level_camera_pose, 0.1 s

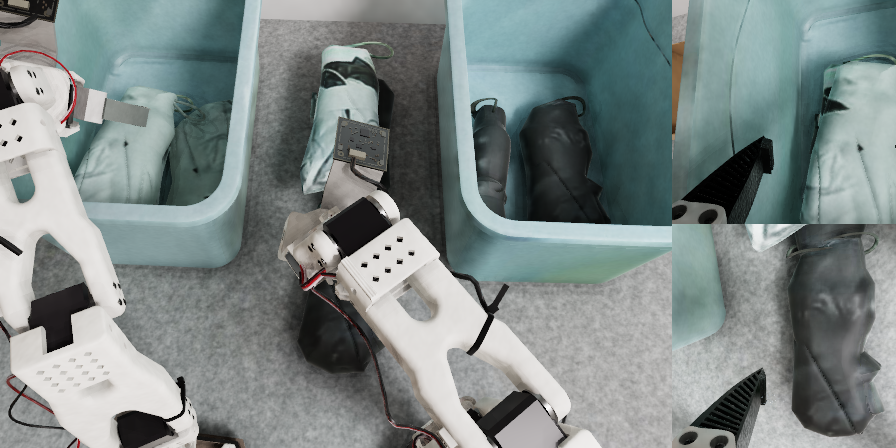R -3 459 164, -17 96 24, 96 21 -17, 89. L -230 400 288, -24 78 57, 95 30 -1, 84. Camera 563, 1 92 40, 100 -1 0
R499615291483596524596521483089 L442600322476578557595530499084

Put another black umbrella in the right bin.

R499617292482595526596522485090 L444598321476578558596529500084
